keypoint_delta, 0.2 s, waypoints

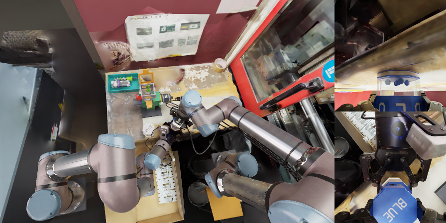R 157 875 261, 0 100 -1, -84 1 54, 68. L 153 953 261, 49 39 78, -84 -1 54, 67. Camera 982, 9 94 34, 100 -10 0

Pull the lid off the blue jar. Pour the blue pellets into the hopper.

R562448508466500523534499479 L501493501534500478465499521
